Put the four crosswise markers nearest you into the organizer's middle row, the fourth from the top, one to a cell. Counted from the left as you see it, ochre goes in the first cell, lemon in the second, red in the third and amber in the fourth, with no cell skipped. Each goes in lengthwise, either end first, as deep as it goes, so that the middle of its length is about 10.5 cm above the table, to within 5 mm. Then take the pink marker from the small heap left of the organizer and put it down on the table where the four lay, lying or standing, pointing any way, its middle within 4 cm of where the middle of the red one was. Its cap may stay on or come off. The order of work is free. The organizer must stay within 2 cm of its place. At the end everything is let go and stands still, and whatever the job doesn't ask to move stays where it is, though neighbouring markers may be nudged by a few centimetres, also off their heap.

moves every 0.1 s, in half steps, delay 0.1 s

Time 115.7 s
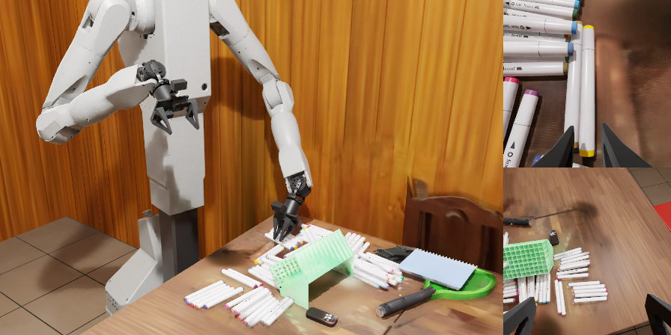C520 R451600605550562440422502437089e335617672 L521719662460573444419500558022e519613774 E508566

L497496497
L499496499
hold
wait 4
L505512506501502499500
L512526510503502497500
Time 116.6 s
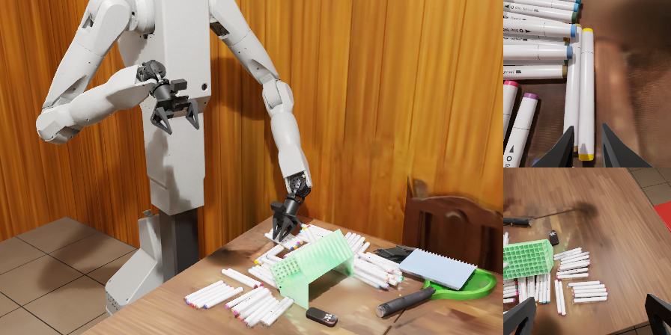C520 R451600605550562440422502437089e335617672 L521720661459572444419500559022e519613774 E508566

L510534507
L501530499
L489516485
L482508481
L477506481
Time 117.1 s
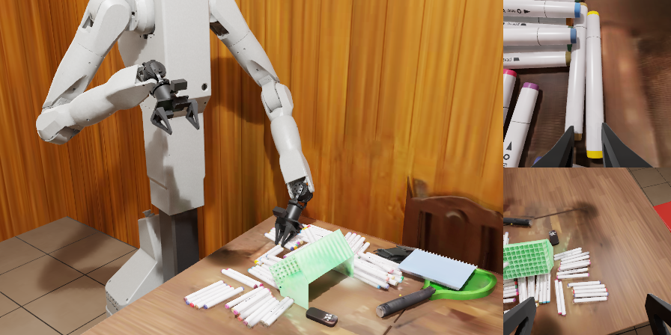C520 R451600605550562440422502437089e335617672 L523725661460572444420501559022e517614769 E508566

L475506485
L478506485
L478506485
L483490494
L489476502
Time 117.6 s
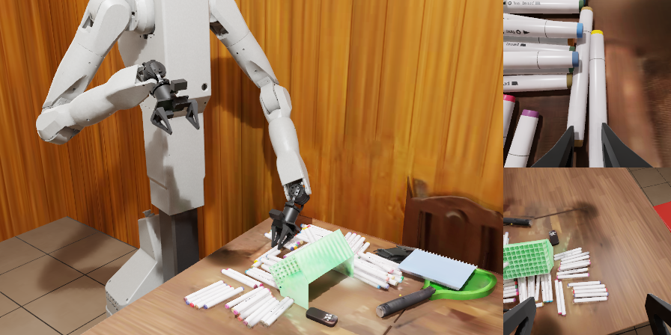C520 R451600605550562440422502437089e335617672 L519724656460572444419501559022e516615767 E508566

L505480523
L524494538
L532504544
L519504532
L511508515
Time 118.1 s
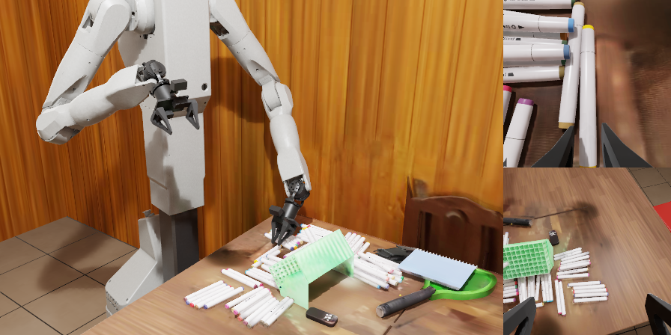C520 R451600605550562440422502437089e335617672 L520723660460573446420501560022e518614771 E508566

L505514506
L503514503
L497512497
L497510494
L497506491
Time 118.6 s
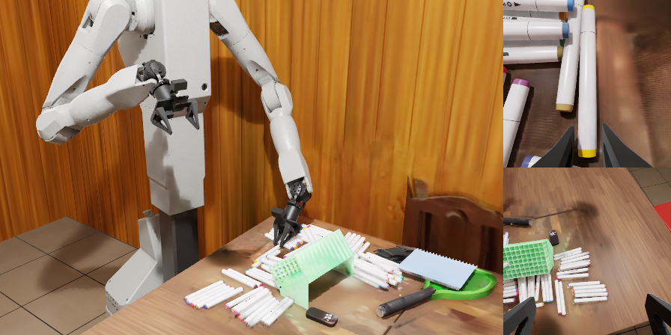C520 R451600605550562440422502437089e335617672 L522726663460574445419500559022e517614770 E508566

L495504491
L495502491
L493500493
L495498494
L497498497
